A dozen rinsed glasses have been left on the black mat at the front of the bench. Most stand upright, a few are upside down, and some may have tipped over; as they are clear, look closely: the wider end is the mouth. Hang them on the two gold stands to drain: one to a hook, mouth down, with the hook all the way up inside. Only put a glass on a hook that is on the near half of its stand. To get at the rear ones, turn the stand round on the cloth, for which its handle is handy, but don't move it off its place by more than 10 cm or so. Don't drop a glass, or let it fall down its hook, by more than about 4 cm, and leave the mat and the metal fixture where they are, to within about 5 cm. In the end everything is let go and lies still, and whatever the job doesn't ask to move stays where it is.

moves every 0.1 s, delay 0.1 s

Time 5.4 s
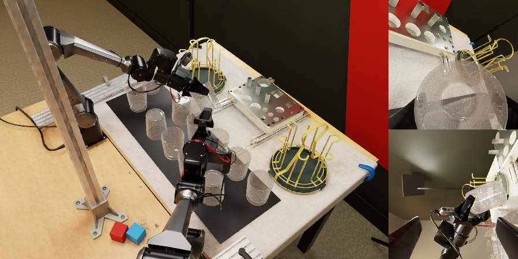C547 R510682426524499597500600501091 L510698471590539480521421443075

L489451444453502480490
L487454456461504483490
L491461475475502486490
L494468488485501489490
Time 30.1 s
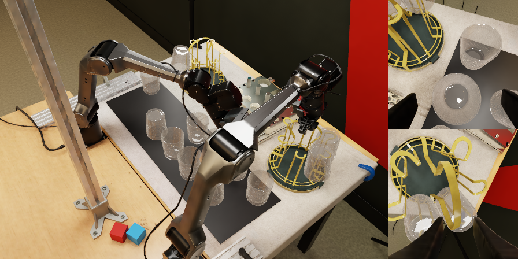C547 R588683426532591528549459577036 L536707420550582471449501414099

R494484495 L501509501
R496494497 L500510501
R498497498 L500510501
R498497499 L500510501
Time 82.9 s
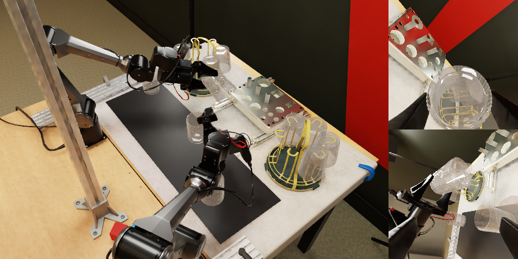C547 R516688427510522597540589476100 L517683479592535520540414469068

R502548467460493460500 L488477582526485538490
R500547460458489461500 L477475580524487539490
R498543453458485463500 L463472573521490540490
R497540449458483466500 L454470568518492541490
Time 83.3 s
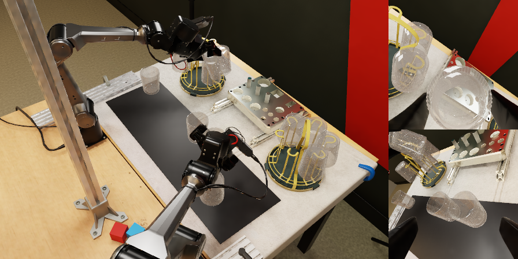C547 R517698419519551584575548454100 L516678506565560547576452456068

R496534453464484473500 L452471555514495537490
R496528457469486479500 L453473544510496532490
R497522469478491487500 L464480528506497521490
R498517479485495493500 L475484516504498513490
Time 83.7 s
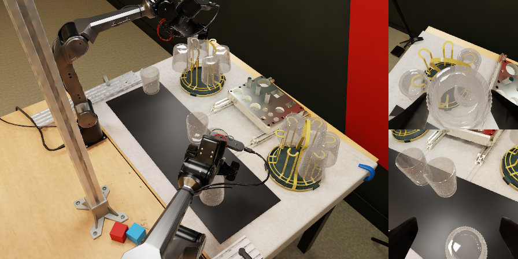C547 R515704406525570567591507459100 L502671524534573559589494455068

R499513487490498497500 L487489508503499505490
R500512490493499499500 L493490505
R500511491494500500500 L496490504
R499511492494500501500 L496490503502498498490
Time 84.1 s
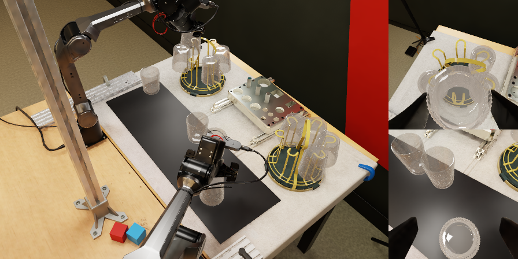C547 R515705404525572564593500463100 L499670526528575560589504454068

R499512492494500501500 L497490503502498498490
R499510493495500501500 L497491503501498498490
R500507495497501500500 L497492502
R501506497 L498495501
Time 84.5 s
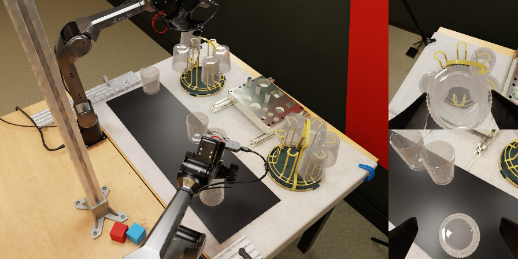C547 R515706403525574562593500463100 L499669527528574561589504455068

R501505498 L499497500
R500504499 L499498500
R500502499 L499498500
hold
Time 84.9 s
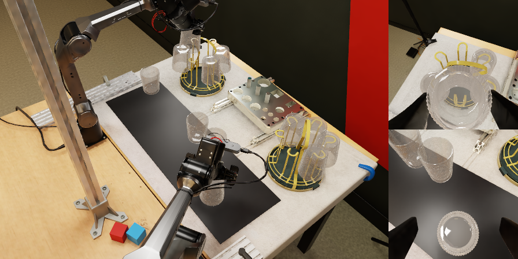C547 R515707402525575561593499463100 L498668527528574561589504455068

hold
hold
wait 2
R499503499 L500502498501502499490
R499507499 L499505496501504499490
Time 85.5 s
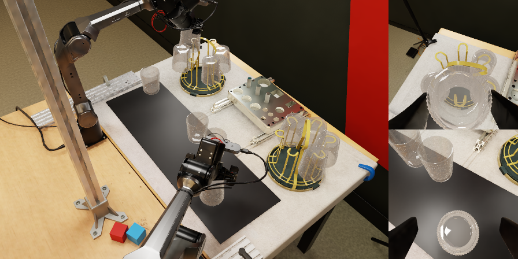C547 R515708402525576560593499463100 L498667527528574561590503456068

R498523497 L497517492502510498490
R497534497 L497528489503514498490
R498541499 L500539491502512498490
R500541502 L504544495501508499490
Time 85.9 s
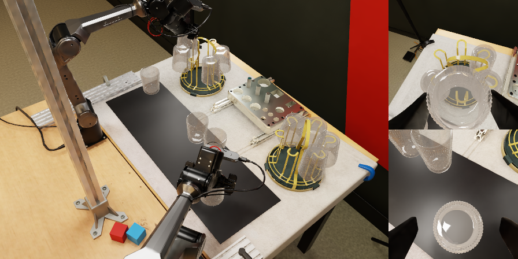C547 R514719400525577559593499462100 L495674524535572560585502447068

R501524505 L507541500500505499490
R501510505 L508535504
R500501505502499500460 L512531509
R500499504501499500460 L513535511
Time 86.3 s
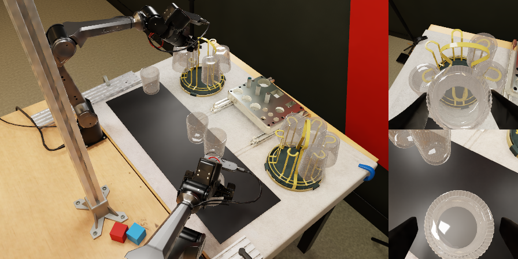C547 R514725400526575561593499462086 L497683526538569561584500446068

R499499502500499500460 L511548507499502502490
R499499502500499500460 L508556503498502502490
R499499502501499500460 L506550500499502502490
R499499502501499500460 L505542499
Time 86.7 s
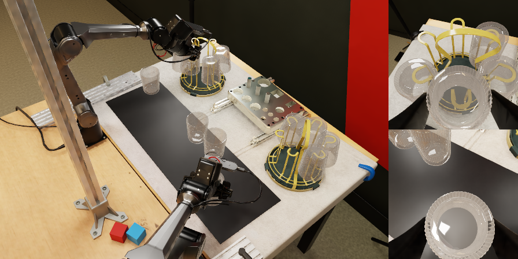C547 R514725400526575561593499462070 L498698528536571560584502447068

R499499502 L505525498
R499499502 L504513498
L504507498
L503506498
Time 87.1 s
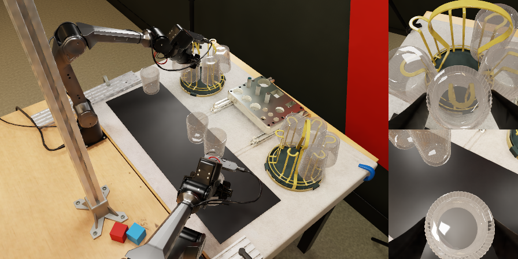C547 R514725400526575561593499462070 L498703528537571560584502446068

L503507498
L503507498
L502507499
L501506499
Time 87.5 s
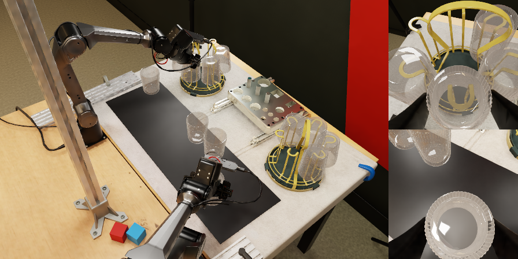C547 R514725400526575561593499462070 L499703528537571560584502446068

L500503499
hold
hold
R500494500 L500500500500500499514
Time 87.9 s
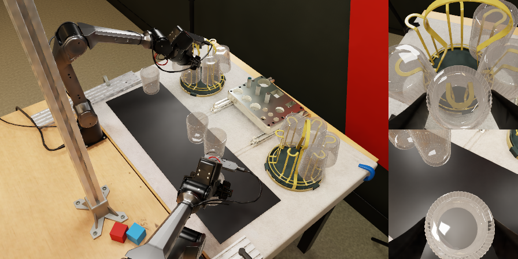C547 R514725400526575561593499462070 L499704527537571559584502445068

R500488500 L500501500500500499511
R505466503500503501490 L497492495500500500508
R509447507499505501490 L492485490
R524428519500512502490 L484475485
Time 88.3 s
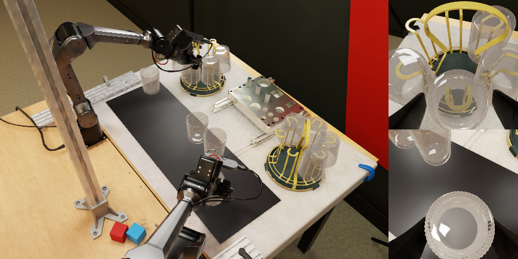C547 R514721401525577559593499462070 L499702527539570560584501445078

R538421529500519503490 L479468481498501503500
R550424533499524503490 L465480492496500505500
R556428533499526502490 L453496503495500507500
R559437531498527502490 L438520514493501509500
